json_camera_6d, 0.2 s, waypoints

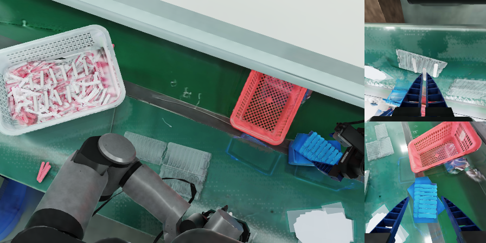R 375 75 1060, -47 -9 88, 60 -76 24, 85. L 121 263 1067, 22 9 97, -94 -26 24, 7. Camera 1129, 0 -30 -95
{"right": {"position": [0.375, 0.075, 1.060], "rotation": [-0.649, -0.638, -0.413, 0.597, -0.765, 0.243], "gripper": 0.085}, "left": {"position": [0.121, 0.263, 1.067], "rotation": [-0.276, 0.961, -0.024, -0.935, -0.262, 0.237], "gripper": 0.007}}

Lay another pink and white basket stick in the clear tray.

{"right": {"position": [0.375, 0.074, 1.060], "rotation": [-0.651, -0.637, -0.412, 0.594, -0.766, 0.247], "gripper": 0.086}, "left": {"position": [0.125, 0.277, 1.066], "rotation": [-0.306, 0.952, -0.021, -0.922, -0.290, 0.258], "gripper": 0.003}}
